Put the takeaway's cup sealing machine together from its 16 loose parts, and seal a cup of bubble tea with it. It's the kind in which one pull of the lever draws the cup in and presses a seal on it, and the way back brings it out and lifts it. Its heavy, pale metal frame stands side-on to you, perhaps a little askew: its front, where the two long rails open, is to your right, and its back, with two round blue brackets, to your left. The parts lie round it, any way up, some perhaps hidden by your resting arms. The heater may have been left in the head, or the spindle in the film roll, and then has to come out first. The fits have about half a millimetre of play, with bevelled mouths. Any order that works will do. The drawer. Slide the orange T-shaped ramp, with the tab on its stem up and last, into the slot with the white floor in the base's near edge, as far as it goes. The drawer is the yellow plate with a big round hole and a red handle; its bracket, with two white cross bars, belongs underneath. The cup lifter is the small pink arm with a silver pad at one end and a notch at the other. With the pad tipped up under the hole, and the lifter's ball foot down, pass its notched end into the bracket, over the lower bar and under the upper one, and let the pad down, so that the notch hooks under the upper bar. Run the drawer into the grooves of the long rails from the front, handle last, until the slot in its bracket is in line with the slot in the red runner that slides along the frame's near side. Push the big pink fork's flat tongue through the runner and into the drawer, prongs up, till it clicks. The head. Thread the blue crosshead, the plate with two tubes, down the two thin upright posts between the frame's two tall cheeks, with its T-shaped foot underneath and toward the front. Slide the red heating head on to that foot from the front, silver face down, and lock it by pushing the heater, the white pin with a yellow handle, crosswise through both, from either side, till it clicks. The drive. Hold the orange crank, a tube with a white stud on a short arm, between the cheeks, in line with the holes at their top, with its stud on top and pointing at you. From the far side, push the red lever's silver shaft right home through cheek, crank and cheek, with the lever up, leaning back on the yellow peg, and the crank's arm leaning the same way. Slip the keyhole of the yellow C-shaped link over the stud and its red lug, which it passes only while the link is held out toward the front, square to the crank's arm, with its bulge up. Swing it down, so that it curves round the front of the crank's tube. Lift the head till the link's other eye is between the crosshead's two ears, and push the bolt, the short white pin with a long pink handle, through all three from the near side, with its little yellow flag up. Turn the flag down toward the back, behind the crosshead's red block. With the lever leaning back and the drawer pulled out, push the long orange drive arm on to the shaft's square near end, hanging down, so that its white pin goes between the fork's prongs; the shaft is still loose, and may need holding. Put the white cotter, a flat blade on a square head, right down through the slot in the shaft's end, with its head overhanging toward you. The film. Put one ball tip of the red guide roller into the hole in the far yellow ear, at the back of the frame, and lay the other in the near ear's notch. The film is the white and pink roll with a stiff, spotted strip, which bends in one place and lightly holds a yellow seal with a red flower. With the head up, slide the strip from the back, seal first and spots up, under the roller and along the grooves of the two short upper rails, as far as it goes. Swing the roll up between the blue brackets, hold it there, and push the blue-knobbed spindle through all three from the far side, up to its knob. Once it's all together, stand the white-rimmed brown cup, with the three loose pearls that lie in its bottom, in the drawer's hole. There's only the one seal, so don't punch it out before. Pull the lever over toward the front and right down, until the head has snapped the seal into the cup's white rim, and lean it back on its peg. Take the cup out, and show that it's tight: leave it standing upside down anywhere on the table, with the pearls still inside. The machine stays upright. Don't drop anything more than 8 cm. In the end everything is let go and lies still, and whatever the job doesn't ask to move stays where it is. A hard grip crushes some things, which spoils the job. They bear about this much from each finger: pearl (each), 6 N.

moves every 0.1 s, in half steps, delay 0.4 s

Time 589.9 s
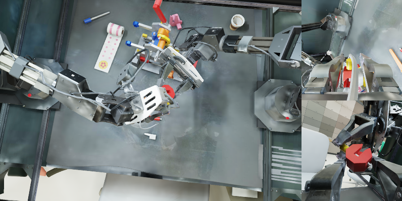C579 R512661287453466418427462557042 L519661278576563514442576471029

L498502498502498500500
L496504498
L496504496
L496506496
L495504494
L496504496
L497504494
